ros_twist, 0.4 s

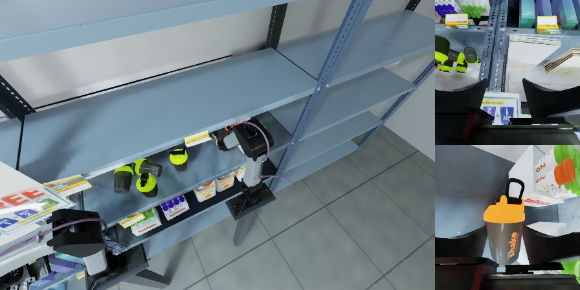R 371 -374 43, 72 -41 -56, -10 -86 50, 77. L 104 475 227, 46 -5 -89, -1 100 -6, 87. Camera -270 1 933, 55 -27 -79, -45 -89 0

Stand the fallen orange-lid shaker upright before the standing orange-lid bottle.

right_twist: {linear: {x: -0.011, y: 0.049, z: 0.034}, angular: {x: 0.01, y: 0.03, z: 0.53}}
right_gripper: {position: 0.036}
left_twist: {linear: {x: 0.000, y: 0.000, z: 0.000}, angular: {x: 0.00, y: 0.00, z: 0.00}}
left_gripper: {position: 0.087}
